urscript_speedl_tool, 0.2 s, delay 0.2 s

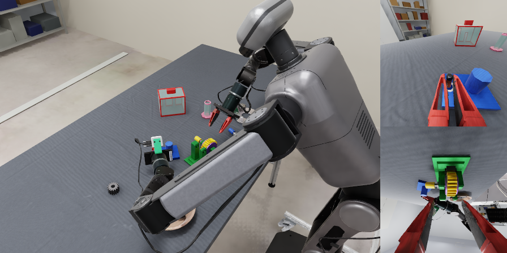R 107 768 960, -48 76 -43, 66 0 -75, 54. L -140 854 916, -20 28 94, 98 0 21, 10. Camera 906, 0 63 78, 100 0 0

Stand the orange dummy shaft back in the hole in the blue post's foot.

speedl(in_tool([0.000, 0.000, 0.000, 0.00, 0.00, 0.00]), a=5) # right
rq_move(99) # right
speedl(in_tool([0.002, -0.004, 0.000, 0.00, 0.00, 0.00]), a=5) # left
rq_move(255) # left
